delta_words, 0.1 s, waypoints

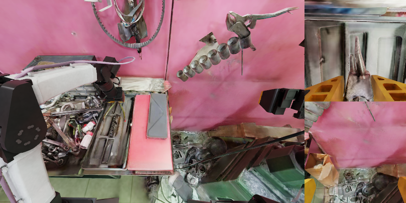R 360 255 211, 2 58 82, 100 1 -3, 94. L -184 490 382, 5 98 21, 100 -5 1, 30. Camera 557, 0 79 61, 100 1 0

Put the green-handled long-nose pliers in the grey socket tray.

L left 1 down 8 away 4 tipaway 2 cw 1 tipright 1 close 30
